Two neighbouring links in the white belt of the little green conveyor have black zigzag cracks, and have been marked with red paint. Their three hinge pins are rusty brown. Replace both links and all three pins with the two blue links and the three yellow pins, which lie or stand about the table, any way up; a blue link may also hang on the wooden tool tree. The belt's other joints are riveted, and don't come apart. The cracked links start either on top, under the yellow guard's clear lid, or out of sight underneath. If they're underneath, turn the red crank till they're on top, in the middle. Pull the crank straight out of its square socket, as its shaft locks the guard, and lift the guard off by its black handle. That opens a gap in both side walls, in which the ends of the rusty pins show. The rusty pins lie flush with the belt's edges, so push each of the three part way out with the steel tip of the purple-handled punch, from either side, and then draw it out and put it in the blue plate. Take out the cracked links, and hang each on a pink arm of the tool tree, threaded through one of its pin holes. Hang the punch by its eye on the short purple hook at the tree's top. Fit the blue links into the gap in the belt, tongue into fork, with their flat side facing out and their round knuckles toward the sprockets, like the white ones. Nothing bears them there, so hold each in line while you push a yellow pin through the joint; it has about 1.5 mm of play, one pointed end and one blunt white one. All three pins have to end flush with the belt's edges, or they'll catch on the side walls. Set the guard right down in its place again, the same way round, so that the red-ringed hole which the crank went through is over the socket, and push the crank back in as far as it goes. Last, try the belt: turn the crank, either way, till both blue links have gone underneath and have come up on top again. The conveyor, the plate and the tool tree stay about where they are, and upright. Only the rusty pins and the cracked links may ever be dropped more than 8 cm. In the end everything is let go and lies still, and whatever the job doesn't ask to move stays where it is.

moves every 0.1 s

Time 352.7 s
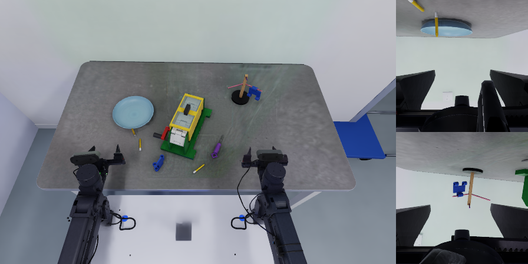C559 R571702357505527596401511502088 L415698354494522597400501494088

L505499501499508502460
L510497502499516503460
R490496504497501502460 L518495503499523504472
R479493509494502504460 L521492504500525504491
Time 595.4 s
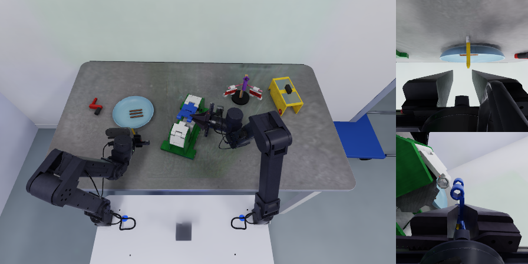C559 R496695390405499532513407534006 L434714380498544590400500498027

R499499498506499497495 L492504501502495500500
R500498498506500497495 L493505502502496500500
R500497498506500498495 L492506501501496500500
R499498498506499498495 L493504501502496500500
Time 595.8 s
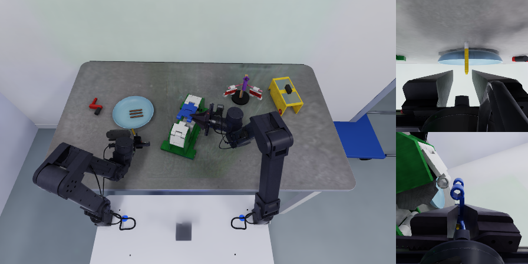C559 R496694390405499532510404527006 L434717380496544590400500496027

R499499498505499498495 L493504501501497500500
R499498498505499498495 L493504501501497500500
R499497498505500498495 L493505501501497500500
R499498498504500499495 L493503501501497500500
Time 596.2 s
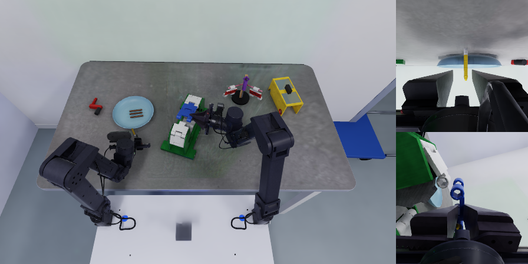C559 R496694390406499533508403521006 L433720379496544590400500495027

L493499502502497500500
L493497502502497500500
L493498501501497500500
L493498501501497500500
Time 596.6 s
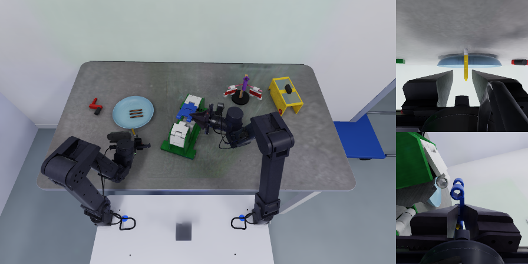C559 R496693390406499533508402520006 L433720379495543590400500495027

L493498501501497500500
L495498501
L497499501
hold
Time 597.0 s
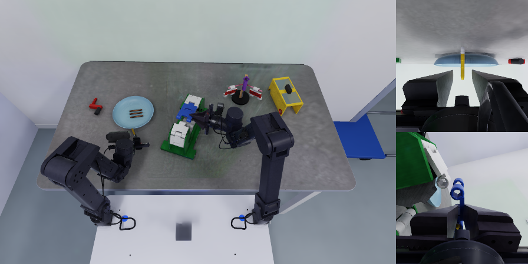C559 R496693390406499533508402520006 L432720380494542590400500493027

hold
hold
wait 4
L500504509
L499508516
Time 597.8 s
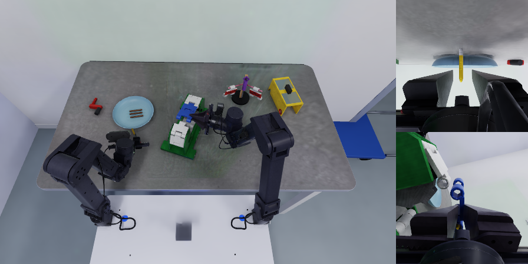C559 R496694390405499533508402520006 L431721382492543590400500491027

L500505513
L502503512
L502504512
L502504512
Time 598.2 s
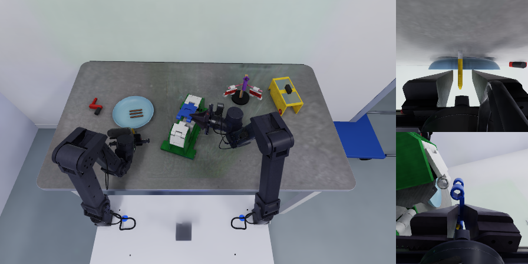C559 R496694390405499533508402520006 L430723386492543590400500491027

L501503510
L502502506
L502501502
L502501501
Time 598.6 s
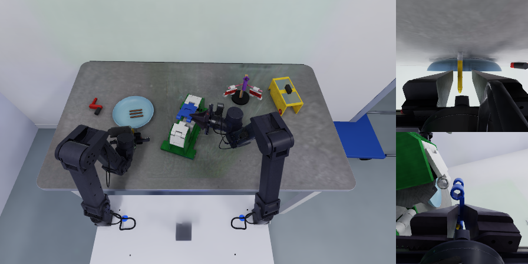C559 R496694390405499533508402520006 L430724388492542590400500491027

L502500501500501500472
L502500501500501500472
L502500500500501500487
L502501500499501501493
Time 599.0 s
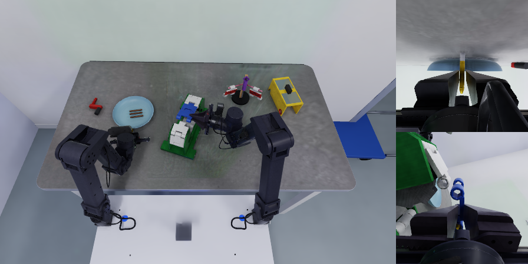C559 R496694390405499533508402520006 L430724389492542590400500491007

L501501500499501501493
L501500500500501500493
L501500500
hold
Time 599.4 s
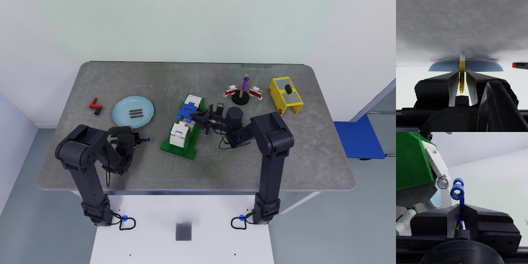C559 R496694390405499533508402520006 L431724388493543590400500492007

L500494500
L500487500
L500491500
hold
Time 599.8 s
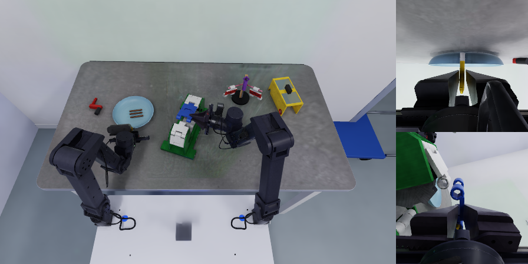C559 R496694390405499533508402520006 L431720389493542591400500492007

L500502499
hold
hold
L500497491493503504493
L500493482487507507493
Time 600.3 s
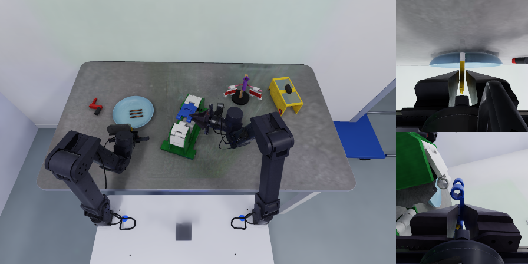C559 R496694390405499533508402520006 L431719387494546589400498495007

L500495477483509509493
L500500476481510510493
L500501478481510510493
L500501480481510510493
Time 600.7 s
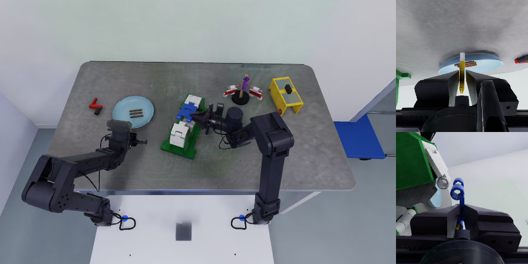C559 R496694390405499533508402520006 L431716380498563578401487509007

L501502482481510509493
L502502484481510509493
L502502487482510509493
L502503489482510509493
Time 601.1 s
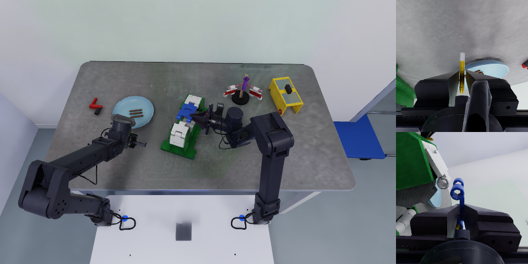C559 R496694390405499533508402520006 L432716375499579561405480525007

L504504491482510509493
L504504492482510509493
L505504493482510509493
L504504493482510509493
